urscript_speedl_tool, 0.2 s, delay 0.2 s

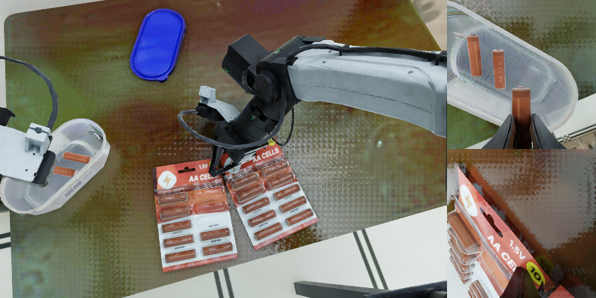R 18 534 167, -53 70 -48, 54 72 44, 0. L -270 446 136, 12 99 -3, -17 -1 -98, 14. Camera 547, 6 93 36, 100 -6 0

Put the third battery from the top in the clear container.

speedl(in_tool([0.002, -0.006, -0.013, -0.01, 0.04, 0.01]), a=5) # right
rq_move(255) # right
speedl(in_tool([0.000, 0.004, 0.120, 0.00, 0.00, -0.03]), a=5) # left
rq_move(235) # left
